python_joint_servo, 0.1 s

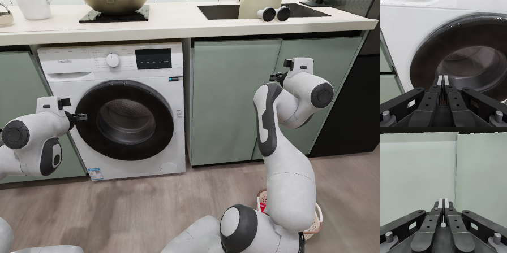R joints 32 -42 -56 -103 -4 149 -74, 452 -675 762, 96 -13 -26, -15 -99 -4, 2. L joints -2 -58 -9 -144 -5 148 -53, 411 149 654, 88 -9 -47, -7 -100 6, 2. Camera -336 -197 1157, 78 -10 -62, -13 -99 0
right.servo_j([0.555, -0.740, -0.983, -1.799, -0.065, 2.601, -1.299])
right.gripper.move(0.002)
left.servo_j([-0.040, -1.007, -0.160, -2.506, -0.083, 2.590, -0.918])
left.gripper.move(0.002)

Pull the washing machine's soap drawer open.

right.servo_j([0.622, -0.697, -0.977, -1.739, -0.046, 2.675, -1.281])
right.gripper.move(0.001)
left.servo_j([0.022, -0.978, -0.117, -2.482, -0.037, 2.702, -0.864])
